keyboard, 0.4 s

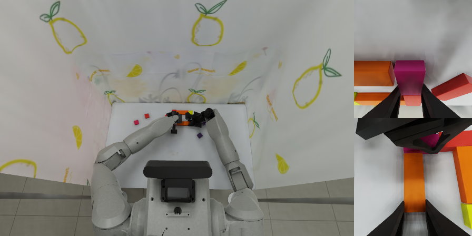R 69 1273 500, -62 79 2, 5 1 100, 29. L -34 1273 533, 1 94 35, -100 0 1, 29. Camera 1290, -1 92 39, 100 1 0

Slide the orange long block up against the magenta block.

R> z15 L> x29
